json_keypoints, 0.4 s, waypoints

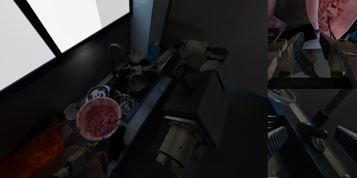R 636 -127 307, 80 53 -29, 59 -56 59, 76. L 365 496 365, 4 -67 -74, 44 -65 61, 29. Camera 130 418 1132, 32 -45 -84, -82 -58 0
{"right": {"points": [540.2, -190.1, 342.0, 607.7, -100.0, 278.7, 663.8, -153.4, 334.8]}, "left": {"points": [360.1, 576.4, 453.6, 375.2, 480.0, 379.7, 353.8, 511.7, 349.9]}}

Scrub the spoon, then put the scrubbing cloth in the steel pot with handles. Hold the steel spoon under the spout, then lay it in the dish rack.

{"right": {"points": [533.4, -202.0, 358.4, 601.1, -112.0, 295.1, 657.0, -165.3, 351.4]}, "left": {"points": [350.8, 568.5, 465.7, 374.7, 468.9, 398.7, 346.9, 494.2, 368.6]}}
